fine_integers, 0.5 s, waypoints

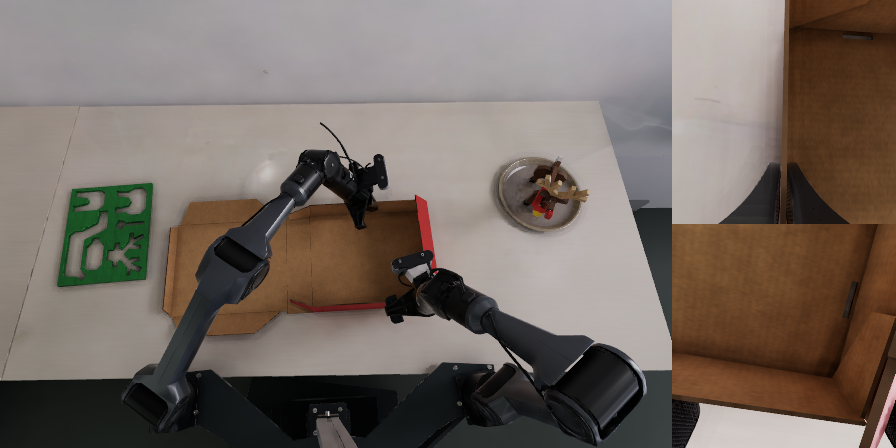R 184 -195 50, 13 -3 -99, 24 -97 6, 100. L 417 -107 37, -4 -53 -84, -100 -4 7, 3. Camera 7 -11 956, 37 -1 -93, -2 -100 0
18396,-19513,4969,30688,3844,1905,9960,41658,-10740,3725,19394,-18213,4847,256

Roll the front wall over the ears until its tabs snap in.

18024,-18304,4969,30817,4442,1812,9960,41249,-11131,3525,20030,-17606,4825,0
